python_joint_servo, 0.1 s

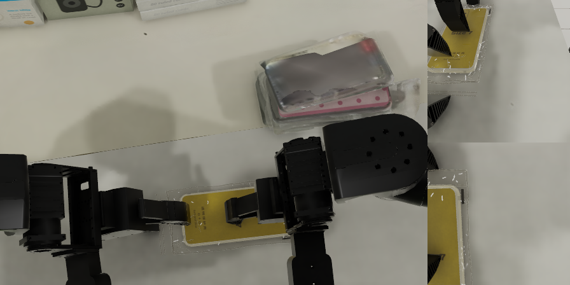R joints -34 -37 75 -100 58 -24 69, 268 -68 -8, 1 10 -100, 3 99 10, 94. L joints -35 52 -70 -98 -61 -40 -27, 278 80 21, -2 -56 -83, 3 83 -56, 51. Camera 156 34 889, 25 -4 -97, -15 -99 0
right.servo_j([-0.601, -0.642, 1.303, -1.750, 1.015, -0.421, 1.208])
right.gripper.move(0.094)
left.servo_j([-0.607, 0.899, -1.215, -1.715, -1.061, -0.697, -0.464])
left.gripper.move(0.051)

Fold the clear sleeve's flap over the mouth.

right.servo_j([-0.600, -0.641, 1.304, -1.746, 1.019, -0.418, 1.210])
left.servo_j([-0.605, 0.894, -1.211, -1.736, -1.042, -0.689, -0.481])
left.gripper.move(0.050)
